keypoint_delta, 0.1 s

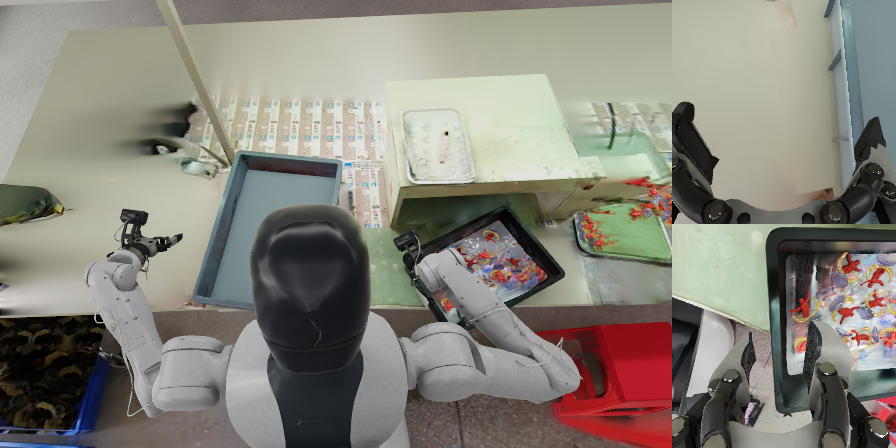R 240 1094 404, 0 93 36, 88 -17 44, 42. L -571 1057 518, 12 58 80, 99 -1 -13, 121. Camera 1289, -2 89 46, 100 2 0

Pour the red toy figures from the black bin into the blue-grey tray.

R503523485508502497501504493 L500500500
